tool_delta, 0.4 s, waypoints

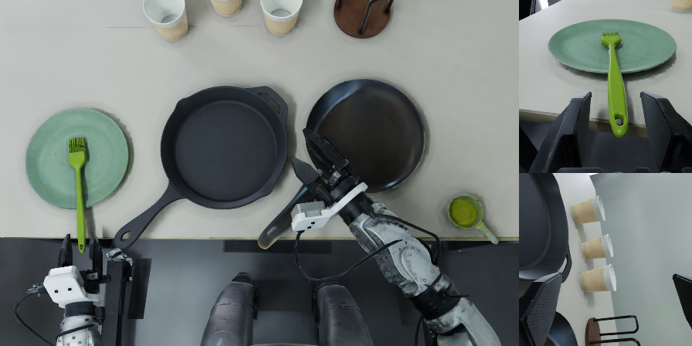R 43 735 190, -64 7 76, 16 -96 22, 82. L -323 837 66, -15 20 97, 99 1 15, 36. Camera 865, -3 98 20, 100 3 0

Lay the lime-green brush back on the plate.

R500500500500500500501 L560499477500502498540
